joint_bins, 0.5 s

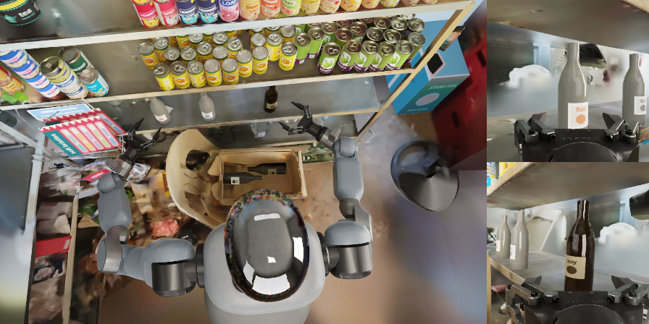R joints -48 70 32 61 20 19 -61, 589 -180 -240, 64 77 1, 77 -64 5, 103. L joints 49 -49 -19 -50 -52 -28 58, 586 379 -234, 82 -58 7, -58 -82 0, 86. Camera -9 31 951, 31 -1 -95, -9 -100 -2

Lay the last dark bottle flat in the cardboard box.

136 131 129 116 134 130 123 255 128 128 128 128 128 128 128 212
